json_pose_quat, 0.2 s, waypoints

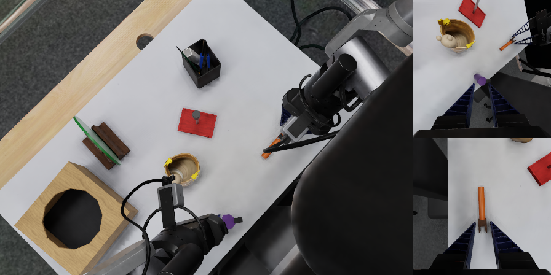R 154 -206 24, 1 43 -90, 100 0 1, 36. L 152 74 128, 0 -47 -88, -48 -77 42, 35. Camera 176 60 995, 11 -12 -99, -74 -68 0
{"right": {"position": [0.154, -0.206, 0.024], "rotation": [0.151, -0.688, -0.692, -0.158], "gripper": 0.036}, "left": {"position": [0.152, 0.074, 0.128], "rotation": [0.237, 0.939, -0.242, 0.060], "gripper": 0.035}}

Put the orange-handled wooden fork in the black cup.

{"right": {"position": [0.152, -0.207, 0.013], "rotation": [0.152, -0.689, -0.691, -0.156]}, "left": {"rotation": [0.238, 0.939, -0.242, 0.060], "gripper": 0.036}}
